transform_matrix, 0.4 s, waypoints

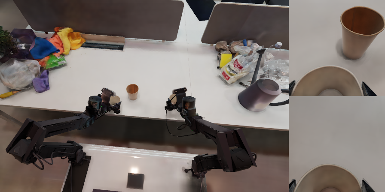R 365 -181 83, 81 28 -51, 33 -94 1, 73. L 319 168 83, 79 -36 -50, -42 -91 1, 73. Camera -124 -31 871, 53 3 -85, 9 -100 2
right matrix: 0.483 0.330 0.811 0.365 0.176 -0.944 0.280 -0.181 0.858 0.007 -0.514 0.083; gripper: 0.073
left matrix: 0.457 -0.416 0.786 0.319 -0.202 -0.909 -0.363 0.168 0.866 0.007 -0.499 0.083; gripper: 0.073

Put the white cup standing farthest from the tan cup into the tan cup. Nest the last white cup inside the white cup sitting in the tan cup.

right matrix: 0.400 0.648 0.649 0.380 0.335 -0.762 0.554 -0.080 0.853 -0.004 -0.522 0.192; gripper: 0.071
left matrix: 0.443 -0.511 0.737 0.317 -0.252 -0.860 -0.445 0.192 0.861 0.011 -0.509 0.198; gripper: 0.070
